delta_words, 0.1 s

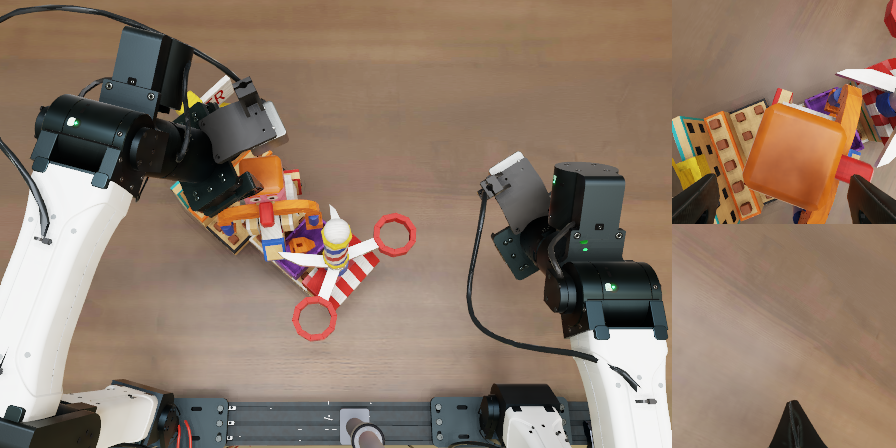R 244 695 226, 0 82 57, 83 -32 45, 0. L -106 634 268, 43 87 24, 43 4 -90, 64. Camera 896, 1 96 29, 100 -1 0

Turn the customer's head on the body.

R right 0 L right 7 up 17 near 2 tipaway 1 ccw 13 tipright 1 close 1
